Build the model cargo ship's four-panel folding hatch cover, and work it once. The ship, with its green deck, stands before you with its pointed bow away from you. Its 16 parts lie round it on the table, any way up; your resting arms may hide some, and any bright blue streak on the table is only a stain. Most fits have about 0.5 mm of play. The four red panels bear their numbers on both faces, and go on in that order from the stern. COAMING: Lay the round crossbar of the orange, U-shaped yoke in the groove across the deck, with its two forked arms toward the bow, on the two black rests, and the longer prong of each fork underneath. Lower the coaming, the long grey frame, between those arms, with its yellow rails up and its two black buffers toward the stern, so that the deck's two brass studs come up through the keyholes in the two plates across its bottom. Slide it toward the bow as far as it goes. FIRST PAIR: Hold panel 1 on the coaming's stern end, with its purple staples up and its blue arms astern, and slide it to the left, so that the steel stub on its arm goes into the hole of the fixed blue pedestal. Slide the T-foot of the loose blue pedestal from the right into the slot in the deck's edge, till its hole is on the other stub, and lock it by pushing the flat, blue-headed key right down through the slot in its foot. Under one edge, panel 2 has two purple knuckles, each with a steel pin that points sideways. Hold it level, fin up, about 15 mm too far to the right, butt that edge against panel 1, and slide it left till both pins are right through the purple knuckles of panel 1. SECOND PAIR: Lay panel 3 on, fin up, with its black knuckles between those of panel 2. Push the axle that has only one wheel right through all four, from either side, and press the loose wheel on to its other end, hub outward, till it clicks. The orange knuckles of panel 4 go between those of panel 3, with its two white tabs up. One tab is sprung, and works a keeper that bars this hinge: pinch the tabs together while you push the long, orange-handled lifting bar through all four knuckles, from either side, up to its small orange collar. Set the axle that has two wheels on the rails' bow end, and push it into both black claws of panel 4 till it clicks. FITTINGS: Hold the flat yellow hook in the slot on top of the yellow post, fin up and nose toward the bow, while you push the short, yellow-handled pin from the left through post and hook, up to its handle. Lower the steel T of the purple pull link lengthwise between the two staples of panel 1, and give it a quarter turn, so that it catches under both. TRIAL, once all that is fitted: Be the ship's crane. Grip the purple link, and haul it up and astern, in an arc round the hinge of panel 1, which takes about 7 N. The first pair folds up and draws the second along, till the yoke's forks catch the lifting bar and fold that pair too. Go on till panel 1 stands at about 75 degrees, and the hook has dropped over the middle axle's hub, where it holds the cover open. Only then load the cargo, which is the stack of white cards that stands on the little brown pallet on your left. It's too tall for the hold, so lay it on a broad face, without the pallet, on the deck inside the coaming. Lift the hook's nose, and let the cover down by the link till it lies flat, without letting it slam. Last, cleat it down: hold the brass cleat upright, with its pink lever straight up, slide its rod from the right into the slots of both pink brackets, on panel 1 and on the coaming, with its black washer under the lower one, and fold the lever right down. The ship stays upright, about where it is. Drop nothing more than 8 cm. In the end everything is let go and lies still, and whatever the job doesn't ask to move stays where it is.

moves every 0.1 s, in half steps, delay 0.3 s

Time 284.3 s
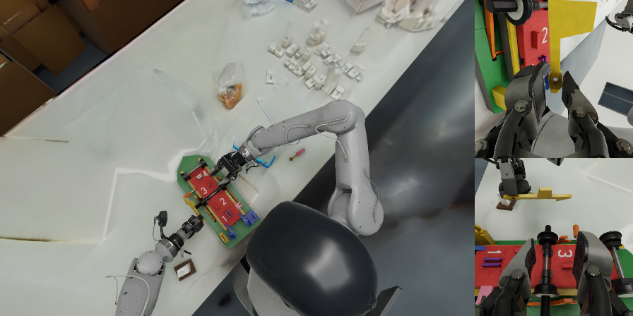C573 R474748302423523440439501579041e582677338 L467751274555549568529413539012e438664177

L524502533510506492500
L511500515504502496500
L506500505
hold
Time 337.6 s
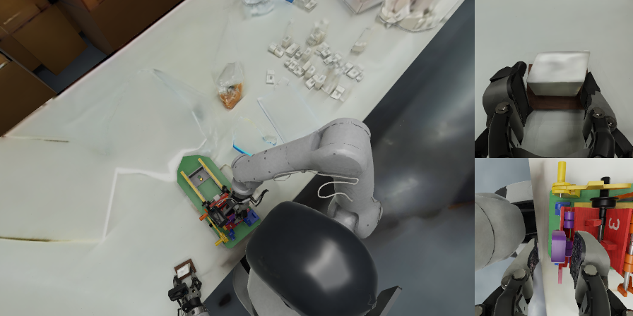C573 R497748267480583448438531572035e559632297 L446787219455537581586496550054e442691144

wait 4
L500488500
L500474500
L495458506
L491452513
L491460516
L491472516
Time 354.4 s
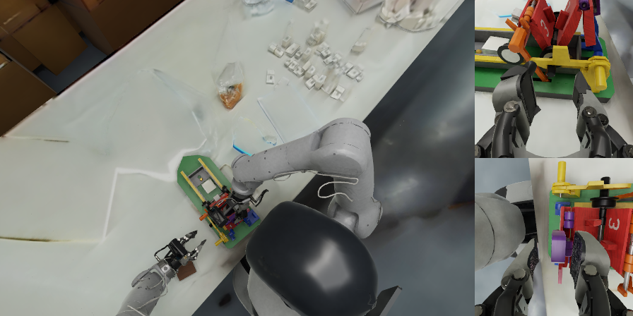C573 R497748267480583448438531572035e559632297 L470761252568517571573495432036e436673190

L504500504
hold
hold
hold
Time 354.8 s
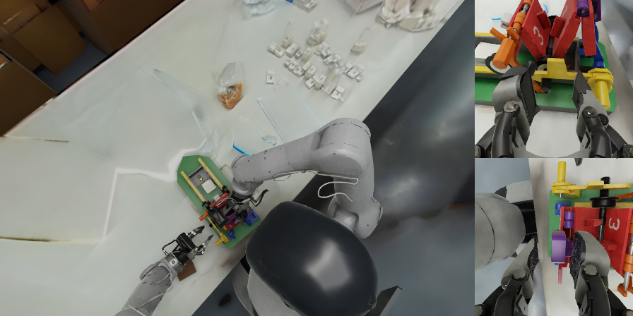C573 R497748267480583448438531572035e559632297 L475762255569517570572495431036e436675191

R497502500500500500464 L509504508
R494504503500500500464 L518508516
R496504502500500500477 L526508521
R499502501500500500486 L526506521
R501502501501500499486e505506515 L522504517
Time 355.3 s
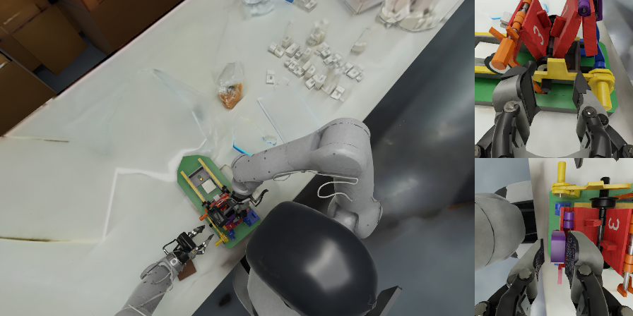C573 R497748267480583447438531572019e559633298 L476763256569517570572495431036e436676191

R501502501501500499486e507506520 L519504515e499512504
R500502500 L512504508e499510499
L506500503
hold
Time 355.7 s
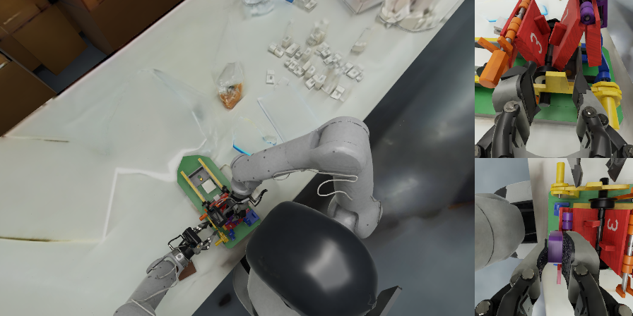C573 R496749267480583448439531572015e559633299 L481764260569517570572495431036e436677194

hold
L500500500501500499495
L500500500501500499495
L500500500500500500494
L500498500500500500494
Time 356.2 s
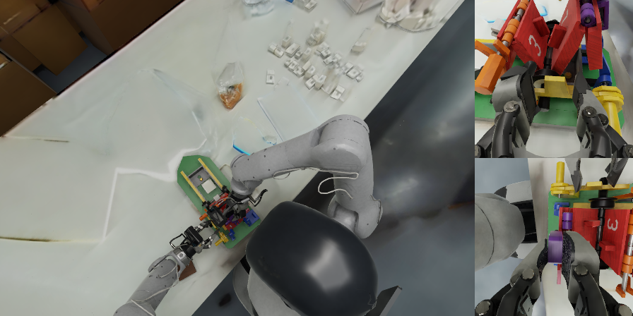C573 R496749267480583448439531573015e559634300 L482764261569517570572495431035e436678193

L500498500500500500494
L500500500500500500494
L500500500500500500494
L500500500500500500494
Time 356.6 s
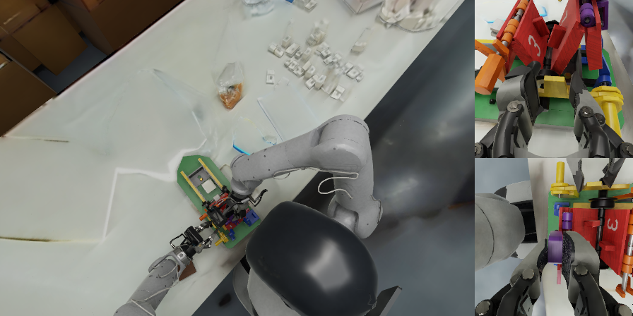C573 R496749267480583448439531573015e559634300 L482764261569517570572495431027e436678193

L500500500500500500495
L500500500500500500495
L500500500500500500507
hold
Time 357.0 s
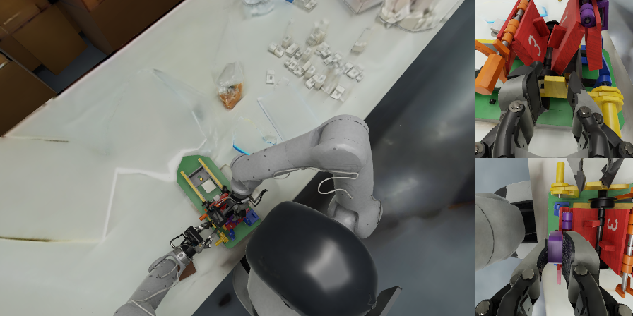C573 R496749267480583448439531572015e559634300 L482764261569517570572495431024e436678193

hold
hold
R501498499504500504490
R504494496507500507490
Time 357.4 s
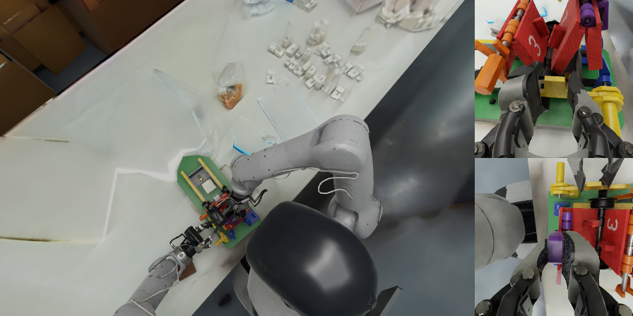C573 R496749267480583448439531572015e560633300 L482764261569517570572495431024e436678193

R505492494509500508490
R505490494507500507490
R505490494509498505490 L501494499507500507500
R504490493509498508490 L503490497516500512500
R504494493507498507490 L501488496518500513500
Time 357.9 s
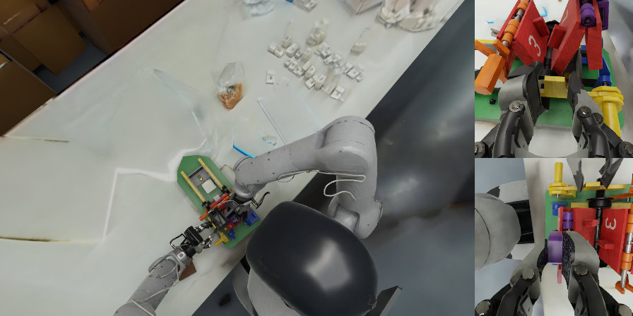C573 R497748266477584452438525574015e562631298 L482764261569517570572495431024e436678193

R504496496 L501486496516500515500
R501498496503500503490 L503486494516500515500
R503498494504500504490 L503488494518500513500
R504498496 L500494497510500507500
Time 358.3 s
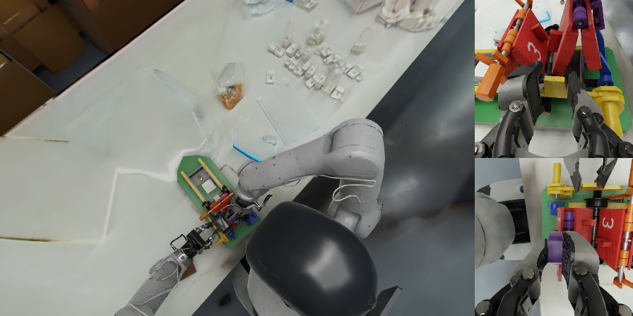C573 R497746266473586456437519575015e565629295 L482763260568515572572508431024e436677192

hold
hold
hold
hold
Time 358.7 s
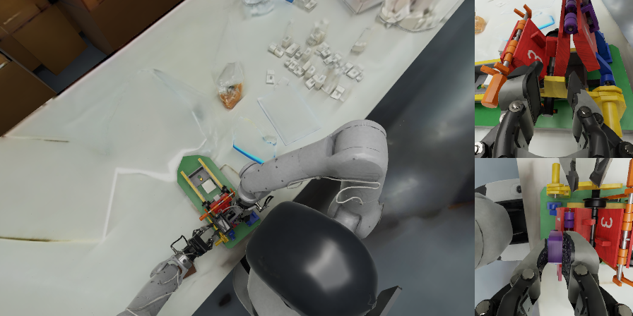C573 R497746266471586458437516576015e566628294 L483761260567513573570519432024e435676189

hold
hold
hold
hold
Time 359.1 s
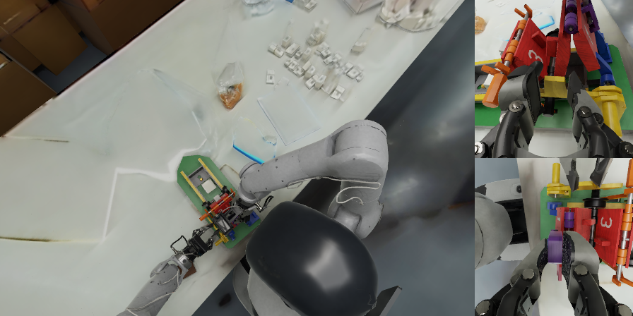C573 R498746266472586458437516576015e566628294 L483761259567513573570519432024e435676189

hold
hold
hold
hold
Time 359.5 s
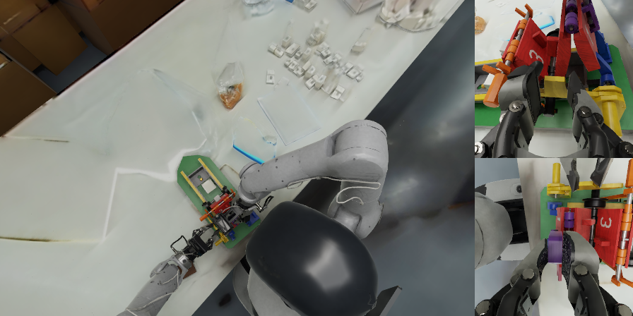C573 R498746265472586458436516576015e566628294 L483761259567513573570519432024e435676189

hold
hold
R497502503503500503490
R496502504506500505490
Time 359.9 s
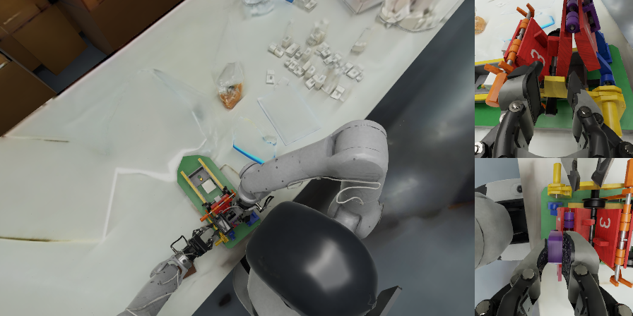C573 R498746265472586458436516575015e566628294 L483761259567513573570519432024e435676189

R493504507
R491504510
R489506512
R491506513
R491506513
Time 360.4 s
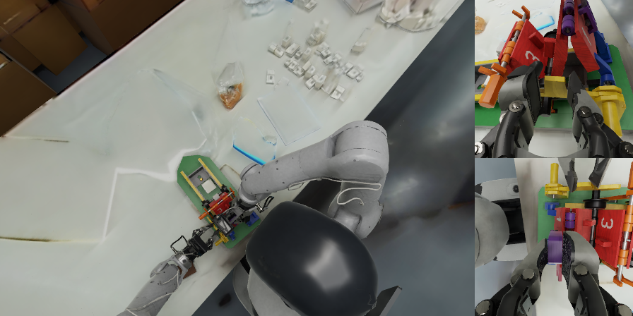C573 R497746266470586460436513575015e566628294 L483761259567513573570519432024e435676189

R492506512
R493508510 L499504501491500495500
R492508509 L497508503485500489500
R493508507 L497510506484500488500
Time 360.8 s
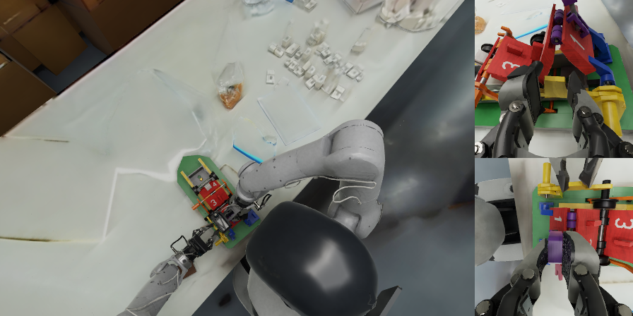C573 R495748268470587460436512576015e564629295 L483761259567513573570519432024e435677190

R495506506 L497512506482500487500
R497506506 L497512506484500485500
R497506506 L499512504485500486500
R497506506 L500508503491500492500
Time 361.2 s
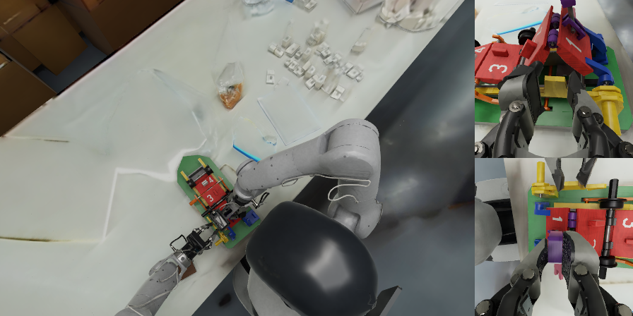C573 R494749270470587460436512576015e562630296 L482763260568515572572507430024e436677191

R496506504
R495510509497500497490
R491514513
R488518516497502497490
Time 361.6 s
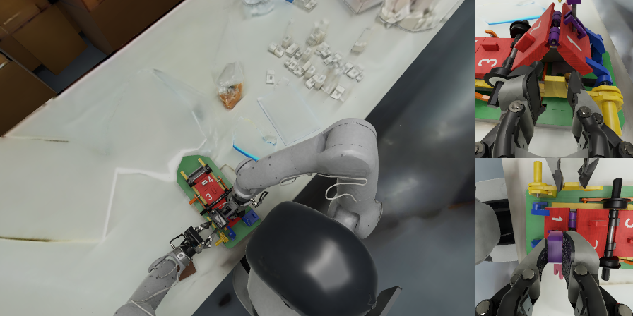C573 R493750271470587460436512576014e561631297 L481764261569516570572496430024e436678193

R489518515496502496490
R491518513496502496490
R491520513497500494490
R492520512497500494490
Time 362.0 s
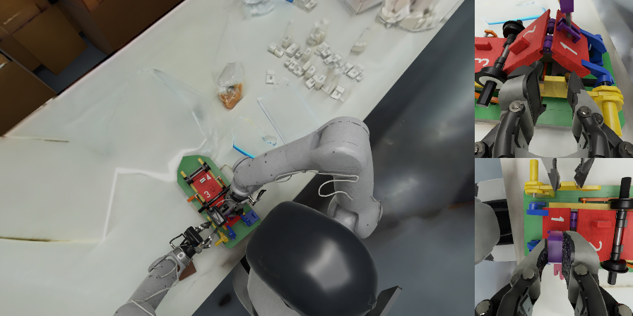C573 R492752272471586458436515575014e558633299 L482764261569516570572495430024e436678193

R493520510496502496490
R496520510496502496490
R495520509496500496490
R493520510496500496490
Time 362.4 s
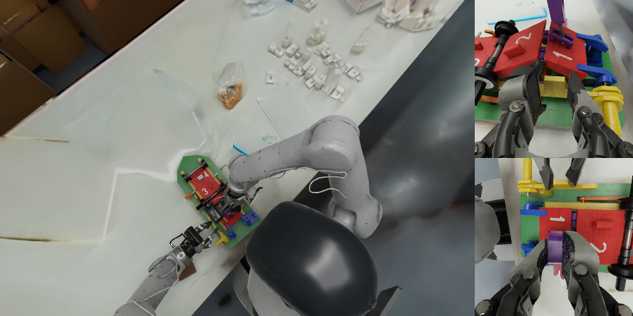C573 R490756274474586455436520575014e555637301 L482764261569516570572495430024e436678193

R495520509
R497516506
R499512504
R499512504
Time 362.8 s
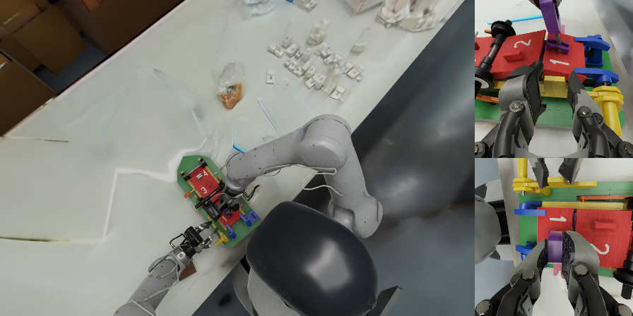C573 R489759275477585453437524574014e552640304 L482764261569516570572495430024e436678193

R499512504
R499508504
R499506504
R499506504
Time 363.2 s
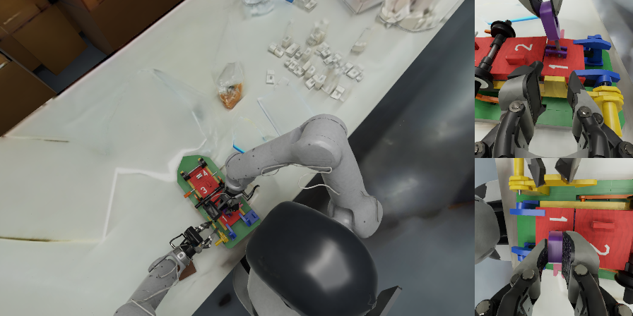C573 R489762275477585452437524574014e550642305 L482764261569516570572495430024e436678193

R499506504
R499504504
R499504504
R499504504
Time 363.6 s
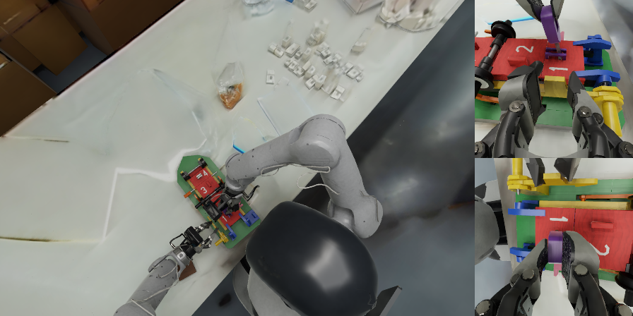C573 R489763275477585452437524574014e550642305 L482764261569516570572495430024e436678193

R499504504
R497502506
R497502506
R499502504
R500502503
R499502504
R499502504
R500502503
R500502503
R499502504
R499502504
R500502503
R500502503
R500502503
R500502503
R500502503
R500502503499502499538 L500500500500500500518
R500502503499502499538 L500500500500500500518
R501512501500500500531 L500500500500500500513
R503524500500500500511
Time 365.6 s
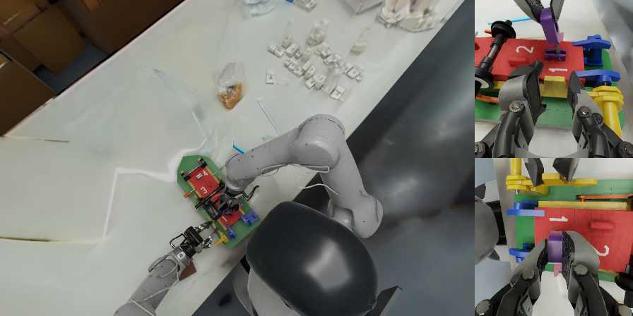C573 R489763275477585452437524574018e549643305 L482764261569516570572495430026e436678193

R496528507 L490496488
R491528516 L478494477
R485526519 L465492468
R487526518 L460490466
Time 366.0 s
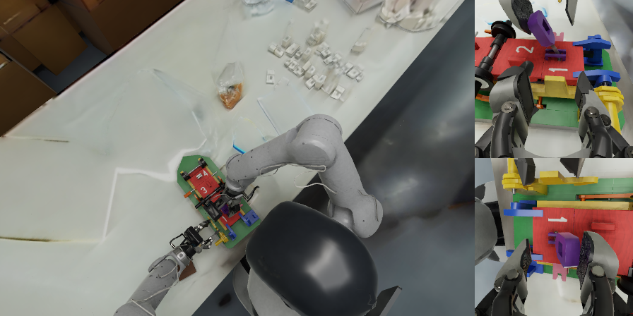C573 R489766275477584452437525574051e548645306 L481764261569516570572495430041e436678193

R488524516 L465492470
R491520516 L472494477
R489512517 L485496486e497502470
R485504519 L493498496e496504472
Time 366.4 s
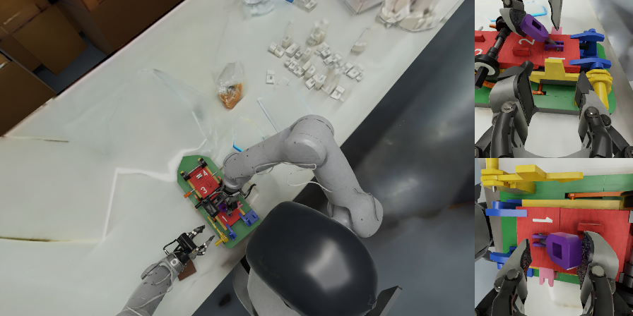C573 R487771278477585452437525574051e545649308 L476762255569516570572495430041e435677189

R489488515 L496498502
R495476509
R496480504
R497492503
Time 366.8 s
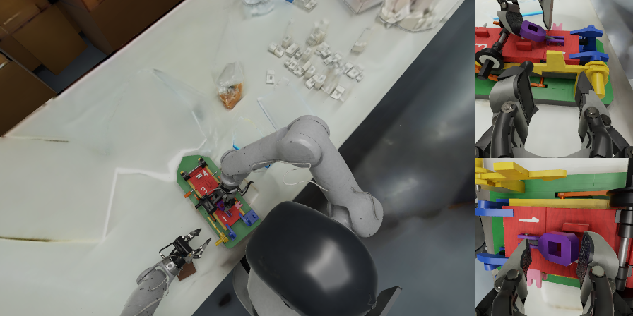C573 R484773281477584452437525574051e544652309 L473761253569516570572495431041e435676185

hold
hold
R501476501500500500489
R501456501500500500489
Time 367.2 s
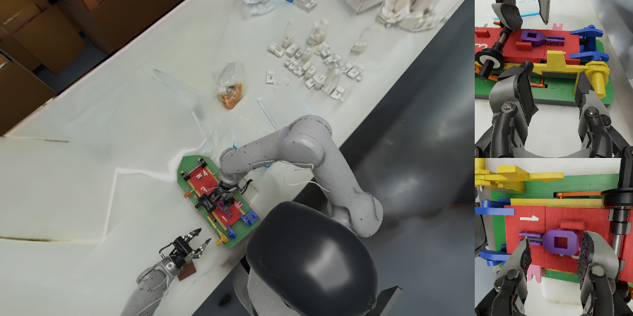C573 R484770282477585452437525574051e545650308 L473762253569516570572495430041e435677185

R534466528510500495492
R570490556519500488500
R600514578525500482500
R609526586526500480500
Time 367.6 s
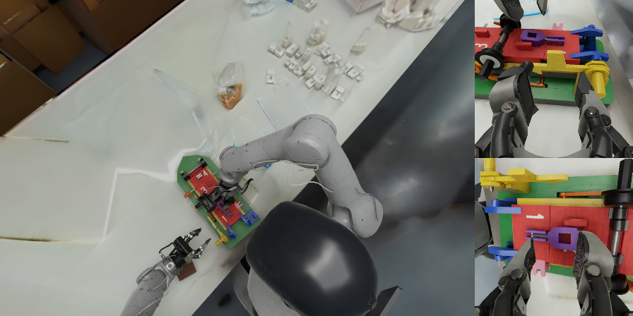C573 R485766283478585453437525574041e547647307 L473762252569516570572495430041e435677185

R613530587527500479500
R613530584529500480500
R613530584529500480500e523490505
R616532584527500479500e519496509
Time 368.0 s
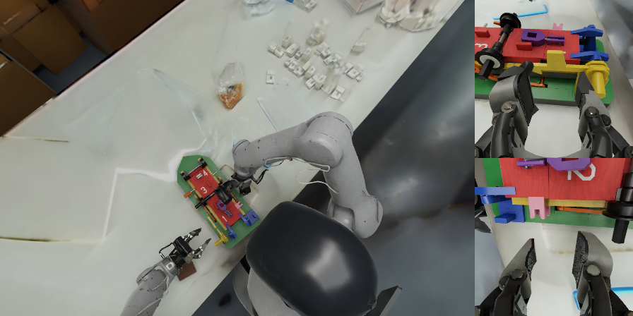C573 R505768298490594468439519577041e553641306 L473762252569516570572495430041e435677185

R613530581525502479500
R615530581525502479500
R614532583527500479500
R617534580527500479500
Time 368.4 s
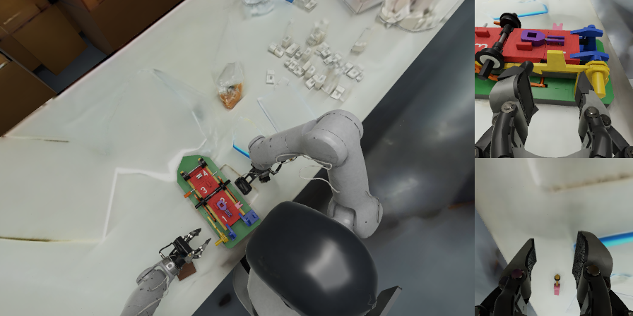C573 R529774316504599488440512579041e556639306 L473762252569516570572495430041e435677185

R617532577526500478500
R617530577526500478500
R599526566522500482500
R584522553518500484500
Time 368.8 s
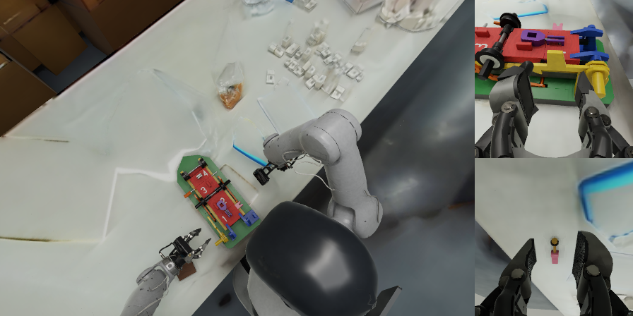C573 R551780333518598508441504581041e555641308 L473762252569516570572495430041e435677185

R558516537511500488500
R541512524507500493500
R520506513
R510502504
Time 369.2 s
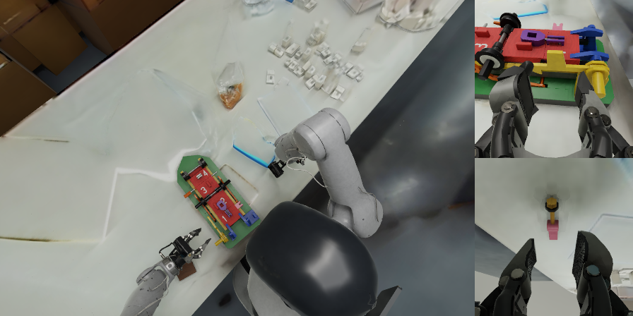C573 R569784346529593522441499580041e552647312 L473762252569516570572495430041e435677185

hold
hold
hold
hold
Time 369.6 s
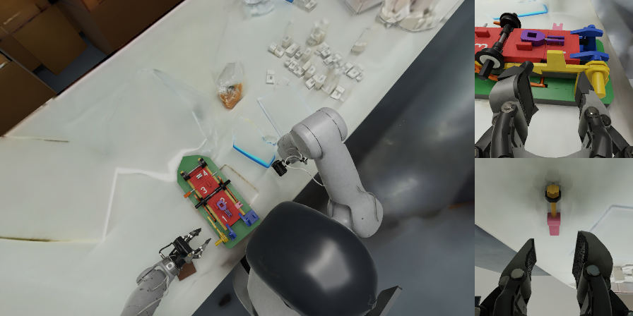C573 R573785348531592524441498580041e551649314 L473762252569516570572495430041e435677185

hold
R506516503
R512532505
R514540505
R514542505
R512536505
R509528505
R504516504
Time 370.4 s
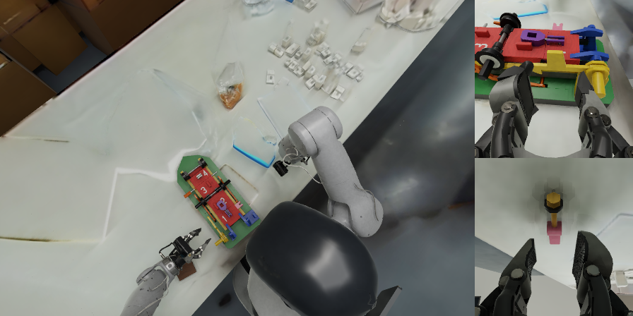C573 R575791350531592525440498580041e550654317 L473762252569516570572495430041e435677185

R501506501
hold
hold
R497500500499500501460
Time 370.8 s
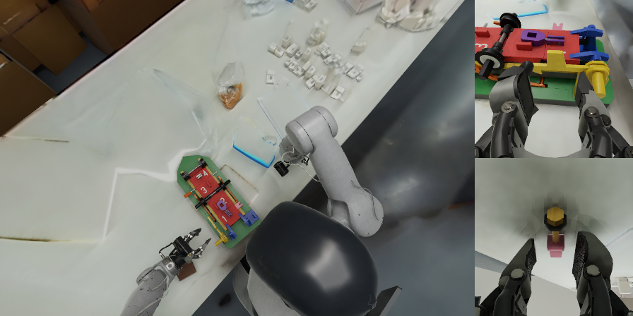C573 R577795350531592525441499580041e550658320 L473762252569516570572495430041e435677185

R497500500499500501460
R500500500500500500473
R500500500500500500484
R499500501500500500484
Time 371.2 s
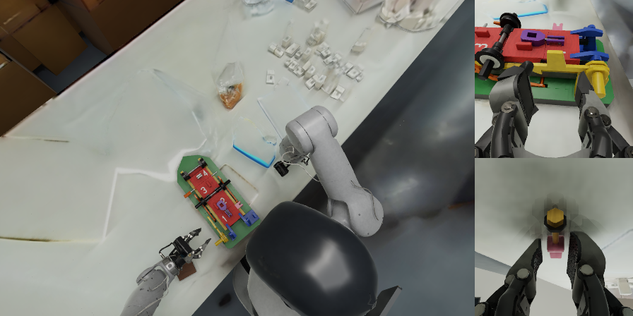C573 R577796350531592524441499580022e550658320 L473762252569516570572495430041e435677185

R500500500500500500484
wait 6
R500482500 L495494509509500508495
R497464500 L487490518516502515495
R471452493490514508490 L472480537528502528494
R447448487482526514490 L461472551541502541495
R414454484477538522490 L457466559547504546500
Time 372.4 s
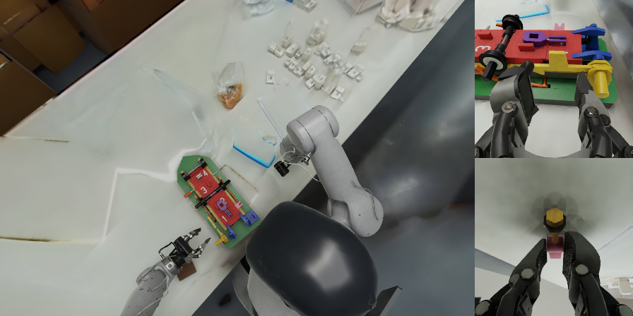C573 R577794350531592524441499581017e551656319 L472761253569516571572501430039e435677184

R394460476469546528490 L453466560549504547500
R386464474465548530490 L453466563549504547500
R389464477466548528490 L456468560547504546500
R391464474466548528490 L456468560549504547500
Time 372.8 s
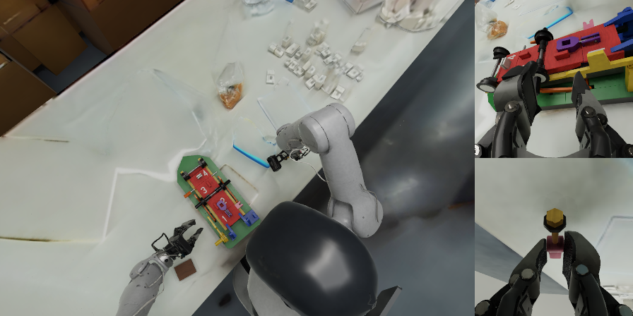C573 R567785344525597502460509591017e557648317 L464757263566514574564542435033e435676185

R394466474466548528490 L456468560549504547500
R395466472464548527490 L457470561547504546500
R397466471466548526490e538520529 L459472560546502545500
R397466471466548526490e553524537 L483482563535502532500
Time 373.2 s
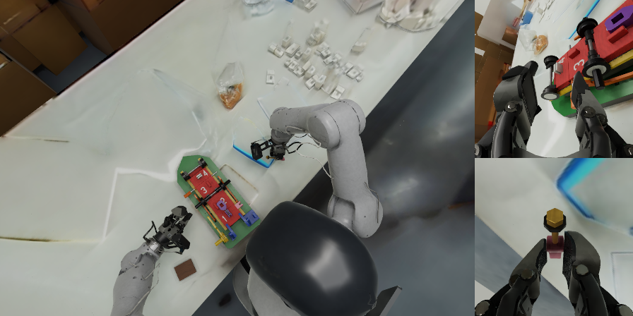C573 R544779336500596471491529595017e563648320 L454752276564509577540581457033e435678188

R394462468462548530490 L509490568524502522500
R395464469463548529490 L524496554512502511500
R398466466463548526490e552538534 L524500536
R399464465462548527490e560544536 L515502516
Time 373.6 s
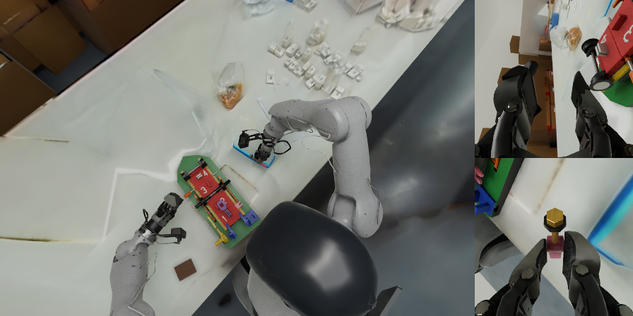C573 R523772328469583454516553584017e570652326 L448748289563504578515597483033e436681194

R396458462459550530490 L507500507e498510493
R398462463462550527490 Le495510487
R399464462462548527490e521552525
R401464461462546527490e512562525
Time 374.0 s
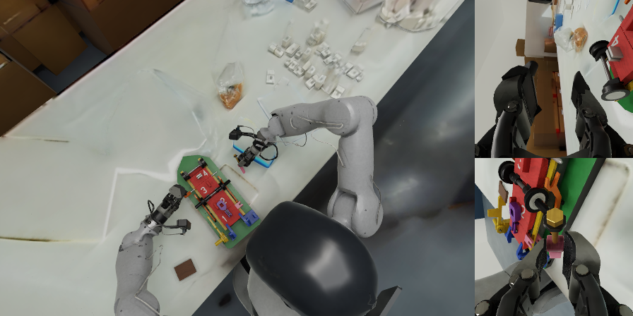C573 R500765321437561452529576558017e578659332 L451748295563504577511598485033e437683198

R402462462459548527490
R405464462460546526490
R408468459463544526490
R420474460470536521490e459572506
